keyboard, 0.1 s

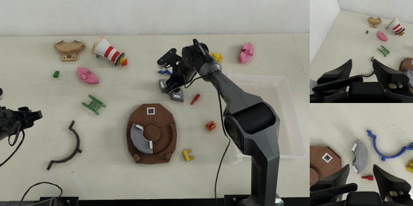R 86 757 428, -12 99 12, 70 0 72, 64. L -379 599 233, -17 83 53, 96 1 29, 56. Camera 834, 0 91 42, 100 0 0

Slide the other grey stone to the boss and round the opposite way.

R> a1 f6 w3
